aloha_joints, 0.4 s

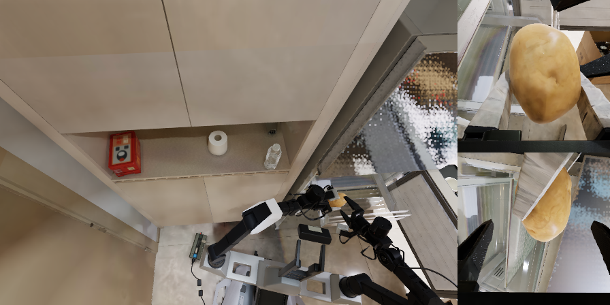R joints 24 63 -39 -8 4 -97, 281 -200 321, 81 46 -36, 29 22 93, 100. L joints -57 118 -92 -10 -9 10, 302 -169 300, 33 -88 -35, -94 -35 0, 60. Camera -123 249 1311, 50 10 -86, 19 -98 0
[-0.996, 2.065, -1.611, -0.167, -0.154, 0.181, 0.59, 0.414, 1.097, -0.680, -0.137, 0.076, -1.702, 0.99]

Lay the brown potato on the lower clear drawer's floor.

[-0.996, 2.065, -1.611, -0.167, -0.154, 0.181, 0.19, 0.420, 1.167, -0.672, -0.209, 0.073, -1.701, 1.00]
